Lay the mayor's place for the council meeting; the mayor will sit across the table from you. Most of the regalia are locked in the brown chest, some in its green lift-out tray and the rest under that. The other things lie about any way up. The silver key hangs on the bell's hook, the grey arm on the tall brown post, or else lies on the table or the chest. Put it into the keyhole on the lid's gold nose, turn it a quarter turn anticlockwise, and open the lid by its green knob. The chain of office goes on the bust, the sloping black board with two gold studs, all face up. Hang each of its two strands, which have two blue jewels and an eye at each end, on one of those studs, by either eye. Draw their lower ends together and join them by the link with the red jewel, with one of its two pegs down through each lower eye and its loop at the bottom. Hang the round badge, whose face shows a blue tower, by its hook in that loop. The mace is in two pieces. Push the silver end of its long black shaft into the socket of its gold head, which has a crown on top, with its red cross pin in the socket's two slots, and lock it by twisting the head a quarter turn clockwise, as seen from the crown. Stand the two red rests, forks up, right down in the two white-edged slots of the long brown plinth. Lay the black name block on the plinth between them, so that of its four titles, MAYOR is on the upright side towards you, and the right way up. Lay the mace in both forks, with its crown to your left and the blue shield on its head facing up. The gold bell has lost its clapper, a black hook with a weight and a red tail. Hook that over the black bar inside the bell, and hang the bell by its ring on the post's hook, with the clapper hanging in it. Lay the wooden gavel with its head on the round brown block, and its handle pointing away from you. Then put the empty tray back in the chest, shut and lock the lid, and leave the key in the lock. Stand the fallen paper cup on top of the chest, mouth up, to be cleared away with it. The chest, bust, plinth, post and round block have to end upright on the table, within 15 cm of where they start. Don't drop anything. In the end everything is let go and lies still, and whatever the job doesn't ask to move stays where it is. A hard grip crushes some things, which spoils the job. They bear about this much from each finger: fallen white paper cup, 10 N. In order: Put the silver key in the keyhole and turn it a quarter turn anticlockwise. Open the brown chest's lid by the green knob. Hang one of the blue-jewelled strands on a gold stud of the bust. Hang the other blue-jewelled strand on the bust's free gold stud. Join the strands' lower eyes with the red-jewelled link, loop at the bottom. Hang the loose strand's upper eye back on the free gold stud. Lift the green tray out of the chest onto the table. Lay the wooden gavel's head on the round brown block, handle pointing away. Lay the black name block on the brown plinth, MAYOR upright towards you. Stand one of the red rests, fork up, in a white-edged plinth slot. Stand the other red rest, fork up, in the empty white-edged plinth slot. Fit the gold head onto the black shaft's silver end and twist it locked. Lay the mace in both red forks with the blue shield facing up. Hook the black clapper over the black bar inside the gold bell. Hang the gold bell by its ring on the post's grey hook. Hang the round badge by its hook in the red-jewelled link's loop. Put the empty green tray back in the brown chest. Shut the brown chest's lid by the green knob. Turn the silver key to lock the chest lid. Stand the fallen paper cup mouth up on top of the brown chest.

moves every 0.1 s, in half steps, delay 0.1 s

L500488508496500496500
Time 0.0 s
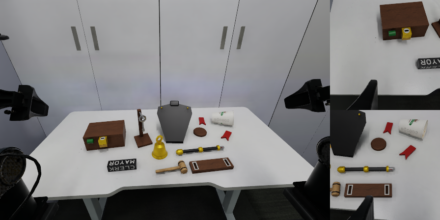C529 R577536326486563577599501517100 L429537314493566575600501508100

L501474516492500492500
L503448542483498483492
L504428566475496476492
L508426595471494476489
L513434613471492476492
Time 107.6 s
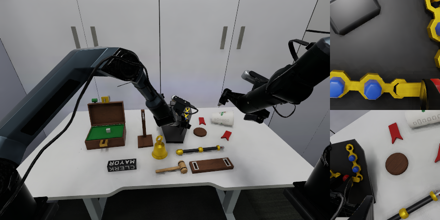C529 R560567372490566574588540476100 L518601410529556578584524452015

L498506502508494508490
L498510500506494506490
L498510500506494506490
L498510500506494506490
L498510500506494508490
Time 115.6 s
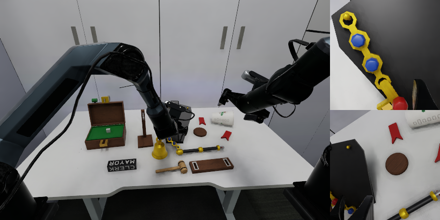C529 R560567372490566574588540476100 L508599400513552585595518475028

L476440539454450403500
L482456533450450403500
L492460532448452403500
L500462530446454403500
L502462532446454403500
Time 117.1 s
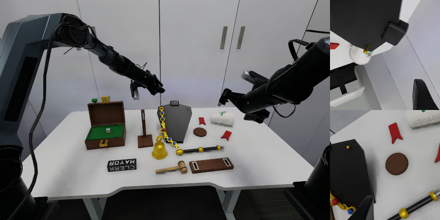C529 R560567372490566574588540476100 L497565424569557545470465589028

L513502489487504487500
L513508489492504494500
L511508489494504496500
L511508491496504498500
L509506490496504498500
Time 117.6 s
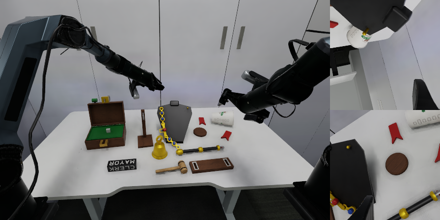C529 R560567372490566574588540476100 L497563424573554543466475591028

L506506492
L504502496
hold
hold
hold
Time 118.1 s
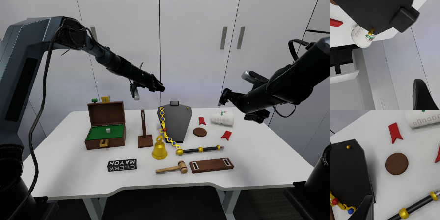C529 R560567372490566574588540476100 L498564423574554540467477592028

hold
L511504485505512510500
L522510467509524521500
L534514434519550543500
L542512408528572562500
L532500398534586570500
L520488397538590570500
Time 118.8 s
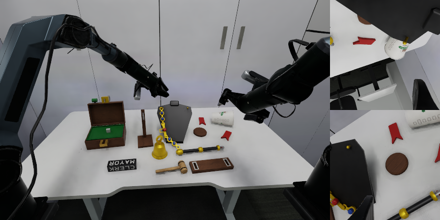C529 R560567372490566574588540476100 L504568412570568524502465594028

L504486406538592568500
L491488415540596567500
L480494429540600565500
L474498438540600563500
L469504450538602560500
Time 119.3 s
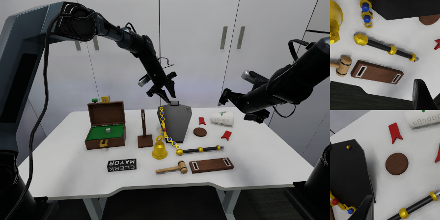C529 R560567372490566574588540476100 L506568392542591503574464557028

L468506462539604558500
L469512476537604556500
L471514486537606556500
L476528497535606556500
L480542501535606556500
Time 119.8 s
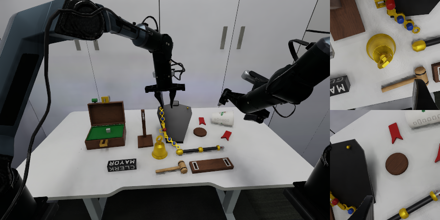C529 R560567372490566574588540476100 L502571384510599505599491491028

L489568509533606558500
L499590518533608556500
L515614525533608556500
L526628528533608556500
L540640526531602552500
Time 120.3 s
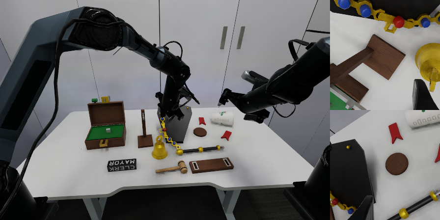C529 R560567372490566574588540476100 L501587385482593532555536425028

L547646523527596548500
L530616530518564529500
L510584539509534515500
L500538534506512502500
L500510526504504498500
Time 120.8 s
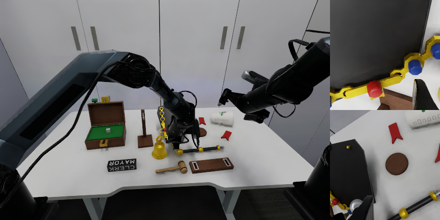C529 R560567372490566574588540476100 L506612388481584551503553415028

L499498516
L503498510
L504500508
L504498508
L502500506
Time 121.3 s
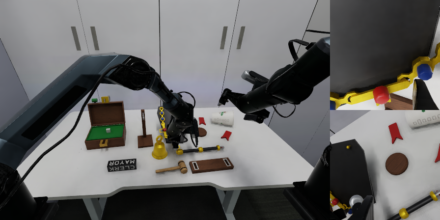C529 R560567372490566574588540476100 L506613391482583552503554416028

L500500504
hold
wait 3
L496508504
L491516510
L491520513
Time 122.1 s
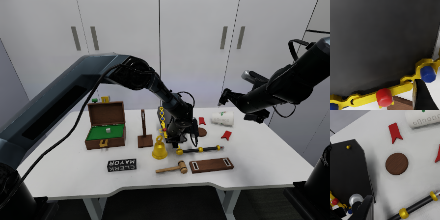C529 R560567372490566574588540476100 L506614392483583553503554416028

L493522516
L497520514
L497518514
L499512510
L500504506
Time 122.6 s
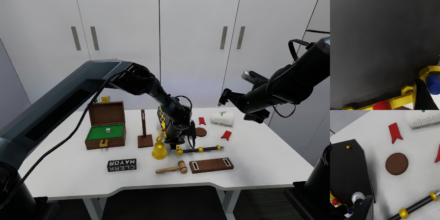C529 R560567372490566574588540476100 L504619394482583553503554416028

L502500502500500500472
L502498500500500500472
L502498500500500500486
L502500498500500500487
L502500498500500500487
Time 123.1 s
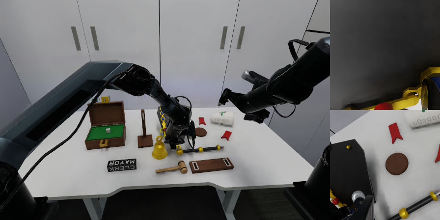C529 R560567372490566574588540476100 L504619395482583553503554416013

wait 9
L502498500504498494490
L502496500507498488490
L508494500512496475490
L514488503516492465490
L526484506515480459490
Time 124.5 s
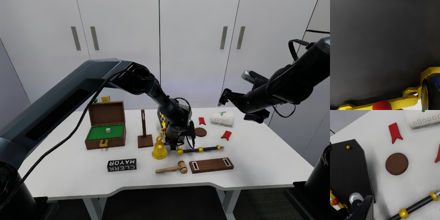C529 R560567372490566574588540476100 L504619395485582555507557418013

L532480508509470458490
L531476510504464462490
L533472514502462462490
L535470518502460462490
L531472520500458462490
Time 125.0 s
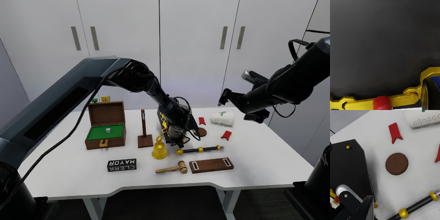C529 R560567372490566574588540476100 L510616397496580560539556427013

L523474521500458462490
L513478521498458462490
L511478523498460462490
L510476527498460460490
L516470531499460458490
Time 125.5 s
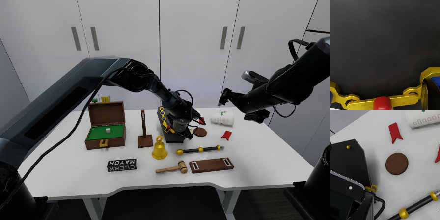C529 R560567372490566574588540476100 L515612400499581559571542443013

L520468531499462456490
L524466530501464456490
L524466530501464456490
L520466527501464456490
L517468525499464454490
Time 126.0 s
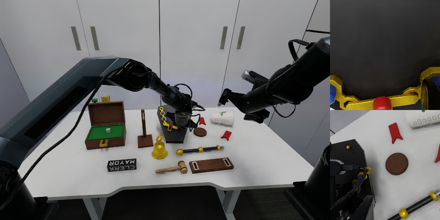C529 R560567372490566574588540476100 L519607405505580560592520465013

L513470525499466454490
L513466525501466454490
L511464525503468456490
L509464523502470460490
L505470518502474466490
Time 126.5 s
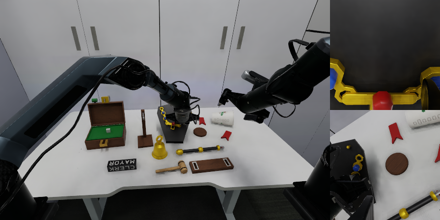C529 R560567372490566574588540476100 L522605408512578561599495487013

L501472518500476470490
L499474516500478470490
L499474516500478470490
L499476514501486478490
L499478510503494488490
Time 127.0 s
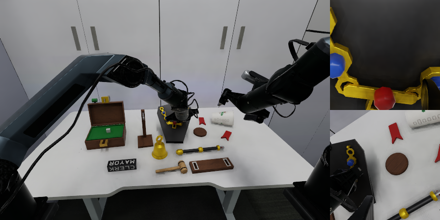C529 R560567372490566574588540476100 L523602411517575564596473507013

L500480508
L500482508
L500482506
L500482506
L500486506
